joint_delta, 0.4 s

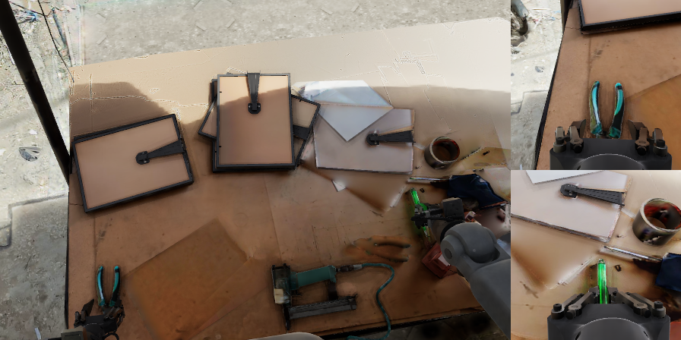R joints 26 -13 -87 109 84 -29 12, 408 -522 23, 54 -8 -84, 4 -99 12, 12. L joints 150 -12 -65 -139 -78 7 -42, 286 304 29, 63 -1 -77, -3 -100 -1, 64. Camera 103 -37 1207, 37 -6 -93, -15 -99 0

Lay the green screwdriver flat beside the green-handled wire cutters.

R496515538553373473379488 L471563439497495595578489
